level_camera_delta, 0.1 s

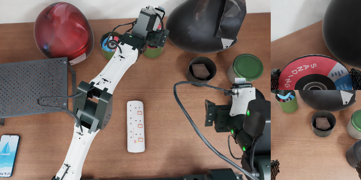R 247 617 195, -4 64 76, 100 0 5, 91. L 68 773 559, 34 64 69, 90 0 -44, 89. Camera 909, -1 93 36, 100 1 0

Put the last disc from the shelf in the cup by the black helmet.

R500500500500500500501 L498523492495500502483
